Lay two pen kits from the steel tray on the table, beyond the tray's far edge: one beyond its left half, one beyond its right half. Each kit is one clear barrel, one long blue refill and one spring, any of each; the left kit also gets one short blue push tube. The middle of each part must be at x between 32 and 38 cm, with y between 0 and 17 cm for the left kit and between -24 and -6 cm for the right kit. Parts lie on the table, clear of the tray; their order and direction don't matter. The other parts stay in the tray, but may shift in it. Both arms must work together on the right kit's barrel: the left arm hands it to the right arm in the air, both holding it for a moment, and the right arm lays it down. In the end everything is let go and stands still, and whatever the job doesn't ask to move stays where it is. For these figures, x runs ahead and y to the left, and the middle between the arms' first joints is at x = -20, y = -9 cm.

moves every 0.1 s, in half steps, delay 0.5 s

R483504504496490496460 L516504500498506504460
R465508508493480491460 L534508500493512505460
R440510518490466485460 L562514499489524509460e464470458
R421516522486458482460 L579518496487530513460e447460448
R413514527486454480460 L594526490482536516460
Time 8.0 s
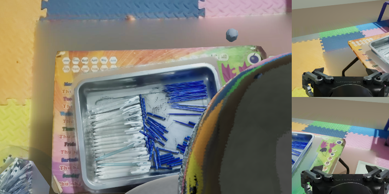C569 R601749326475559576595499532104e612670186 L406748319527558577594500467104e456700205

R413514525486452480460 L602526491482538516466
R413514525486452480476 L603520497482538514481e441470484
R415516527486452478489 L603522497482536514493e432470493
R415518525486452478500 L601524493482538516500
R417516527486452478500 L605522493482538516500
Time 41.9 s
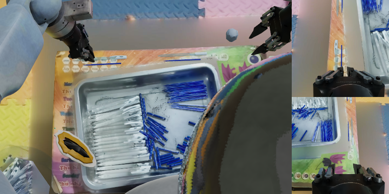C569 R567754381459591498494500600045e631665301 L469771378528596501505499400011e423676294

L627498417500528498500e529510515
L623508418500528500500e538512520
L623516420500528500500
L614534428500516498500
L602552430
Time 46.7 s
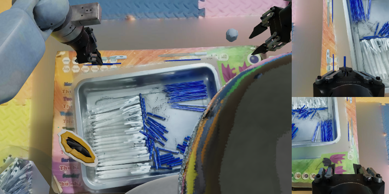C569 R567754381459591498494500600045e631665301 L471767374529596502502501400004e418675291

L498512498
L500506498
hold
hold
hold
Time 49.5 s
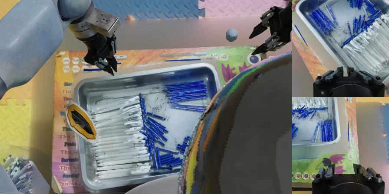C569 R567754381459591498494500600045e631665301 L483766364525595483443500418012e423669300

L530524481500510500500
L551538471e525502513
L544542468e521502510
L524536478
L511518493
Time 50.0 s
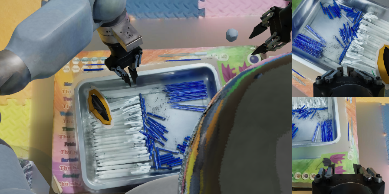C569 R567754381459591498494500600045e631665301 L493768358517596476416501445012e431667307

L503508494
hold
hold
hold
hold
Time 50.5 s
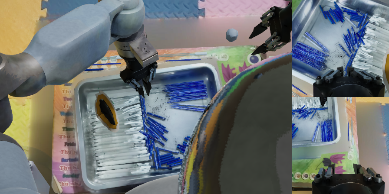C569 R567754381459591498494500600045e631665301 L502776353516596475415501448012e435669309

L507514493
L512530485500498500500
L512536479
L508530485
L503518494
L500512496
L500506498500500500489e503492508
L502504498500500500489e501490508
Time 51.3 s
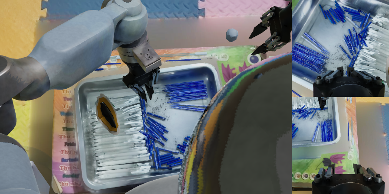C569 R567754381459591498494500600045e631665301 L504780351516596475415501447012e436670308

L498502500500500502495
hold
L498492500
L498482500
L502452500
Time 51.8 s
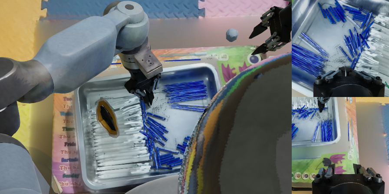C569 R567754381459591498494500600045e631665301 L505784350517595475415501447004e438671308

L504426502
L505446507
L506480505
hold
hold
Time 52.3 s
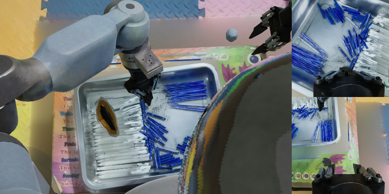C569 R567754381459591498494500600045e631665301 L504781349515596475415500447002e437670309

hold
L489490511500488500499
L477480524500476500499
L463472542500464500499
L460466552502456500499
L463472548502460500499
L470480539502466498499e474480495
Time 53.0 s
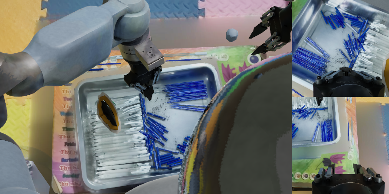C569 R567754381459591498494500600045e631665301 L504773350516596475416500445002e433667309

L469484543502458498499e475484491
L455486550502452502499
L459492550500448500499
L459498548500446498499
L461508542500446500499
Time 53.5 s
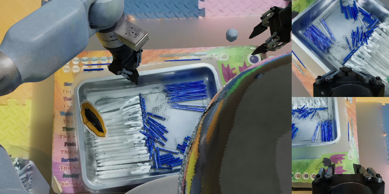C569 R567754381459591498494500600045e631665301 L496767359523596482438500421002e426664306

L466514537500448500499
L482516522500462498499
L482516514500474500499
L486540515500488500499
L486562517
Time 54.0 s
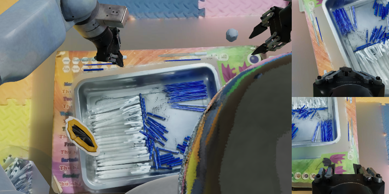C569 R567754381459591498494500600045e631665301 L486765371529596495480500402002e420663303

L489574507
L492572501e536538498
L496550498e528530497
L502528498
L498510504
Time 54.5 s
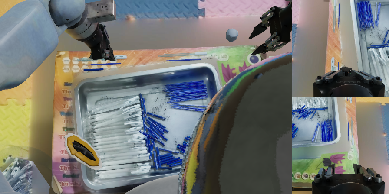C569 R567754381459591498494500600045e631665301 L481771377530595502505501400002e420667300

L500504502
hold
hold
L502500502500500500514
L502498502500500500510
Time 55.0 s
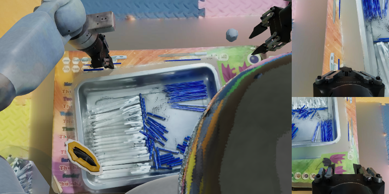C569 R567754381459591498494500600045e631665301 L480784378529596502505500400002e427673300

L502490500500500500507
L500482500
L496460502
L494440503
L468418503502500498534
L444406498502500498534
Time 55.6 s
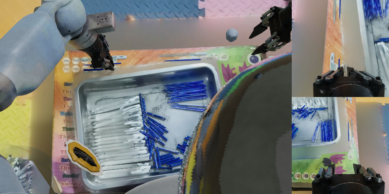C569 R567754381459591498494500600045e631665301 L480784378529596502506500400011e426673300

L404420496502500500525
L392436491502500500508
L385450488e448474456
L393454489e456478459
L424468492
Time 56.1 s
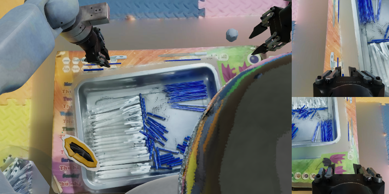C569 R567754381459591498494500600045e631665301 L475771376529596501506500400029e419668297

L448480493
L480488498
L492492501
L500496502
hold
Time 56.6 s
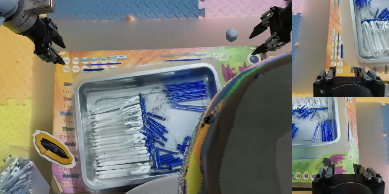C569 R567754381459591498494500600045e631665301 L448757374529596502506501400045e405660288

hold
hold
hold
hold
hold
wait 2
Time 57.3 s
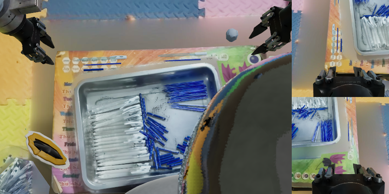C569 R567754381459591498494500600045e631665301 L444755373529596502506501400045e403658287

hold
hold
hold
hold
hold
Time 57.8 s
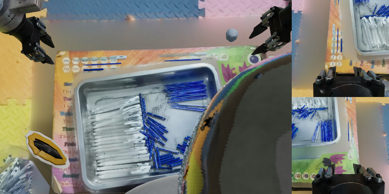C569 R567754381459591498494500600045e631665301 L444755373529596502506501400045e403658287

hold
hold
hold
hold
hold
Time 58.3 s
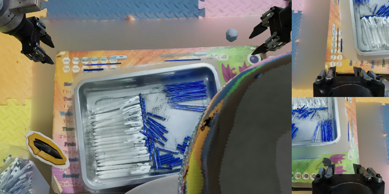C569 R567754381459591498494500600045e631665301 L444755373529596502506501400045e403658287

done
